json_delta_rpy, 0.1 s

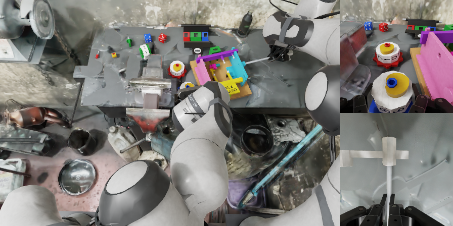R 698 -430 84, 11 2 -99, -95 -28 -11, 8. L 553 -74 43, 83 16 -53, 19 -98 2, 63. Camera 72 -2 922, 39 0 -92, 2 -100 1

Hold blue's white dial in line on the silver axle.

{"right": {"grip": 0.00}, "left": {"position": {"x": -0.7, "y": -3.0, "z": 8.0}, "grip": 0.25}}
